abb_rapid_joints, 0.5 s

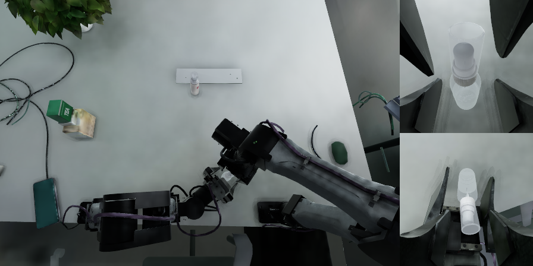R joints 49 83 60 -67 1 87, 126 -111 104, 0 -1 -100, -61 -79 1, 53. L joints -85 125 32 85 -33 -4, 123 -110 34, 61 -79 -11, -79 -61 0, 72. Camera 53 -6 729, 32 0 -95, 0 -100 0
T_ROB_R: MoveAbsJ [49.5,83.2,59.9,-67.1,0.7,87.0], vmax, fine, tool0;
T_ROB_R: g_MoveTo 53.1;
T_ROB_L: MoveAbsJ [-85.5,124.5,31.6,85.3,-33.1,-3.9], vmax, fine, tool0;
T_ROB_L: g_MoveTo 72.5;

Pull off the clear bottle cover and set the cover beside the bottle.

T_ROB_R: MoveAbsJ [50.3,83.4,60.2,-66.9,1.0,87.9], vmax, fine, tool0;
T_ROB_R: g_MoveTo 54.1;
T_ROB_L: MoveAbsJ [-85.5,123.8,30.6,85.2,-32.9,-4.2], vmax, fine, tool0;
T_ROB_L: g_MoveTo 47.9;
